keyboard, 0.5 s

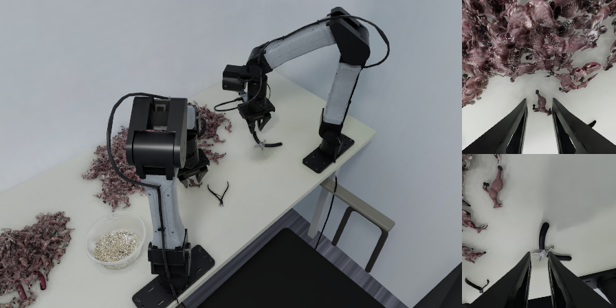R 80 733 822, 2 100 -1, 93 -1 37, 28. L -117 774 633, -1 100 0, 88 0 47, 38. Camera 787, 0 72 69, 100 0 0

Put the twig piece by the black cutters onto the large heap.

R> r1
